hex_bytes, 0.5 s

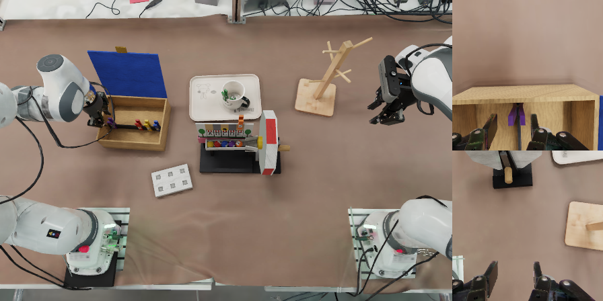R 437 741 370, -22 97 -5, 8 7 99, 45. L -479 947 460, -1 100 0, 8 0 100, 42. Camera 1046, -1 95 32, 100 1 0

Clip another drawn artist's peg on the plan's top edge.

8008008008008008007958008088B9800800800814
